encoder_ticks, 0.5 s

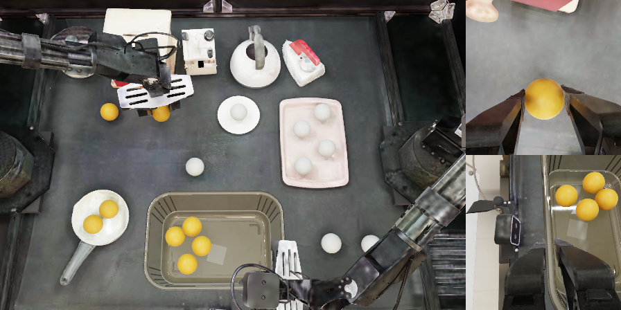R joints 46 13 16 -55 44 80, -261 -43 125, 6 71 -70, 100 -1 8, 7. L joints 16 12 23 13 57 -96, 129 129 47, 15 6 -99, 23 -97 -3, 33. Camera -294 -12 867, 35 -2 -93, -3 -100 1
2568,2200,2231,1417,2545,2960,7,2230,2189,2315,2199,2698,959,33

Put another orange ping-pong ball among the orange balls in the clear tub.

2568,2200,2233,1418,2545,2961,0,2027,2146,2132,2099,2943,867,12
